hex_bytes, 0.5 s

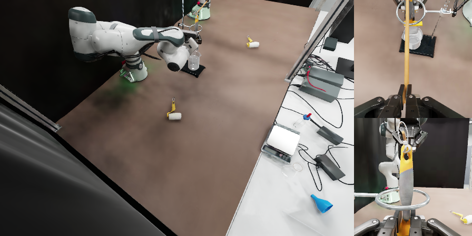R 89 574 1021, 40 0 91, 91 1 -40, 17. L 171 460 1212, -12 95 -28, -92 0 40, 6. Camera 868, -5 84 54, 100 6 0

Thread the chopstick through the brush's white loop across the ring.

8007FD805800800800FF47F4804801800800800FEF
